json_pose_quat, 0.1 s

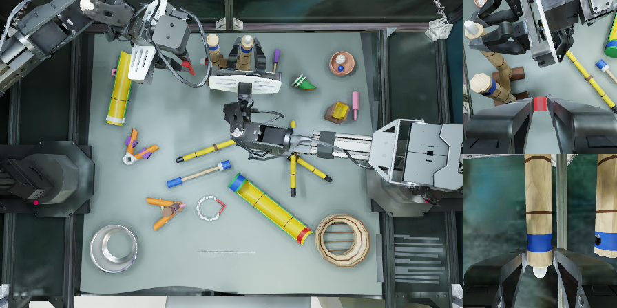R 301 -40 199, 97 -6 -25, 7 100 3, 26. L 237 91 235, -14 -57 -81, -96 28 -3, 11. Camera 3 -2 854, 7 0 -100, 0 -100 0
{"right": {"position": [0.301, -0.040, 0.199], "rotation": [0.612, 0.037, 0.790, -0.010], "gripper": 0.026}, "left": {"position": [0.237, 0.091, 0.235], "rotation": [0.241, 0.567, -0.763, 0.197], "gripper": 0.011}}

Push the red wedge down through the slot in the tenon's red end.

{"right": {"gripper": 0.000}, "left": {"position": [0.281, 0.091, 0.217], "rotation": [0.223, 0.615, -0.728, 0.204], "gripper": 0.000}}
